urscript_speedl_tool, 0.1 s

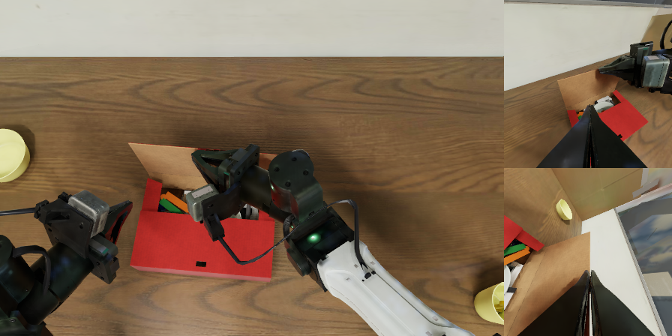R -82 580 246, -83 20 52, 2 -92 39, 3. L -184 556 156, 49 35 80, 85 -3 -52, 0. Camera 818, 0 93 37, 100 0 0

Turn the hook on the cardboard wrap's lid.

speedl(in_tool([0.000, 0.000, 0.000, 0.03, 0.00, 0.03]), a=5) # right
rq_move(247) # right
speedl(in_tool([0.000, 0.000, 0.000, 0.00, 0.00, 0.00]), a=5) # left
rq_move(255) # left
